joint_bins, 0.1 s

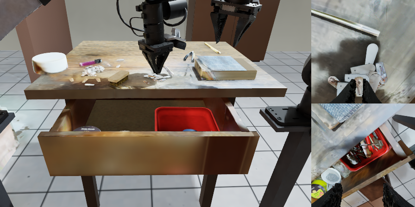R joints 52 77 67 -76 0 93, 141 -219 146, 5 6 -100, -66 -75 -8, 45. L joints -62 144 130 -70 1 -1, 239 -50 29, 4 -10 -99, -88 -47 1, 10. Camera -409 1 279, 87 -7 -50, -6 -100 2

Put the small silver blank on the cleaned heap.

128 128 128 128 128 128 125 128 128 128 128 128 128 13
